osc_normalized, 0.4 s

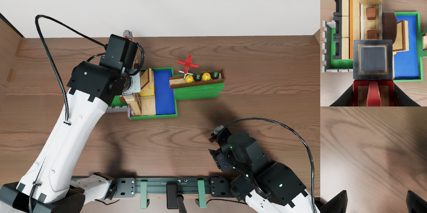R 143 -160 145, 43 26 -87, 55 -84 2, 57. L 339 153 288, 49 2 -87, 5 -100 0, 31. Camera 60 37 806, 34 2 -94, 0 -100 -2

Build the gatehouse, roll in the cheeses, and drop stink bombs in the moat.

[0.000, 0.000, 0.000, 0.000, 0.000, 0.000, -0.25, 0.018, -0.004, -0.082, 0.015, 0.039, -0.005, 0.62]
